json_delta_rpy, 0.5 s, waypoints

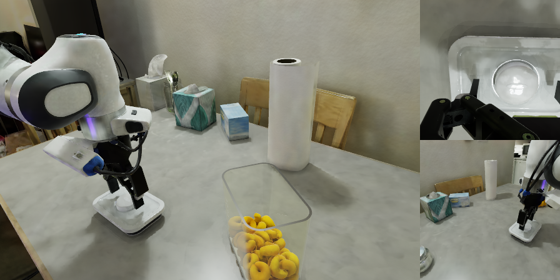R 509 56 46, 1 0 -100, -6 100 0, 87. Camera 297 -440 440, 62 63 -47, 68 -73 -7

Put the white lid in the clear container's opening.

{"arm": {"position": {"x": -2.4, "y": -0.9, "z": 1.5}, "rotation": {"roll": 0.0, "pitch": 0.4, "yaw": 0.0}, "grip": 1.00}}
